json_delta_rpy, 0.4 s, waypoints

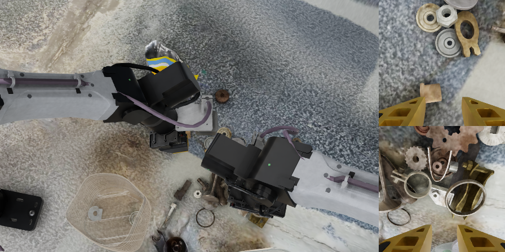R 99 -107 80, 0 0 -100, -6 -100 0, 21. L 216 47 43, 6 -40 -92, -98 -21 2, 32. Camera -50 -17 842, 34 7 -94, 19 -98 0

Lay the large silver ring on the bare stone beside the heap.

{"right": {"position": {"x": 2.9, "y": -6.3, "z": -12.4}, "rotation": {"roll": -0.6, "pitch": 0.5, "yaw": -1.0}, "grip": 0.21}, "left": {"position": {"x": 10.1, "y": 3.6, "z": 3.2}, "rotation": {"roll": -0.1, "pitch": -0.7, "yaw": 2.6}, "grip": 0.33}}
